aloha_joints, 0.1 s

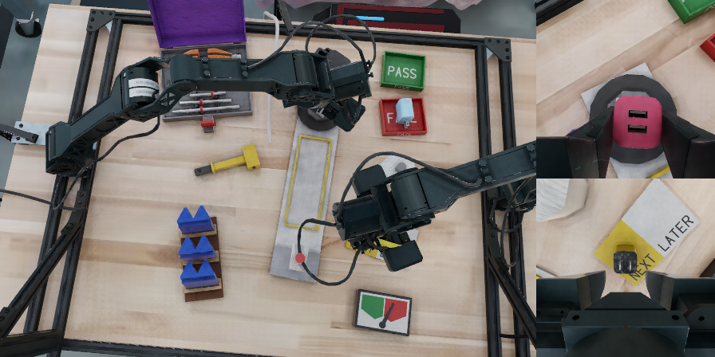R joints 18 98 71 -63 0 -6, -94 -175 89, 0 0 -100, -91 -42 0, 42. L joints 12 138 121 -54 -20 -41, 173 -62 78, 41 -24 -88, -54 -84 -1, 32. Camera -258 27 964, 26 2 -97, 8 -100 0
[0.216, 2.401, 2.117, -0.938, -0.355, -0.723, 0.40, 0.318, 1.706, 1.235, -1.103, 0.005, -0.109, 0.53]

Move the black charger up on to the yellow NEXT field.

[0.215, 2.399, 2.106, -0.927, -0.357, -0.722, 0.26, 0.318, 1.706, 1.235, -1.103, 0.005, -0.109, 0.52]
